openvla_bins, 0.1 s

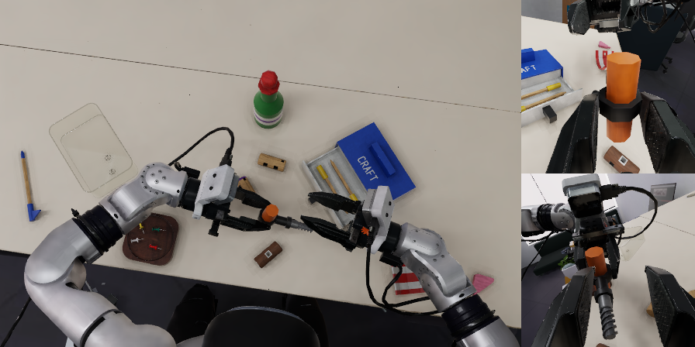R 77 52 805, -93 -36 9, 35 -76 55, 38. L 9 67 831, 95 30 14, -21 87 -44, 28. Camera 970, 0 -25 -97

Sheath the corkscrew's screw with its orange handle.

128 131 129 126 129 123 123 129 129 128 125 127 129 0
